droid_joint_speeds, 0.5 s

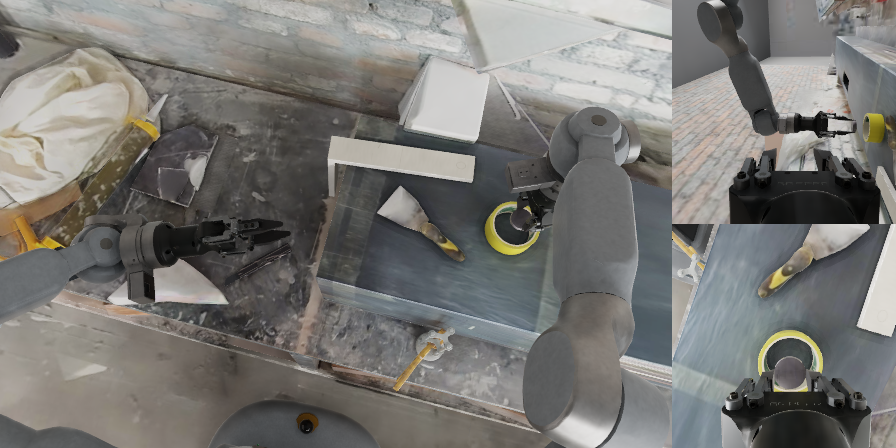R joints -111 -75 39 65 64 20 -70, 570 -324 319, -1 0 -100, 94 35 0, 36. L joints 98 22 -36 -120 13 -30 -44, 414 70 458, 29 -94 17, 2 -17 -99, 45. Camera 177 -73 1327, 29 7 -95, 22 -97 0

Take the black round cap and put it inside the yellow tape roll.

[-0.11, 0.00, -0.02, 0.07, -0.06, -0.03, 0.19, 1.00, 0.00, 0.00, 0.00, 0.00, 0.00, 0.00, 0.00, 0.57]
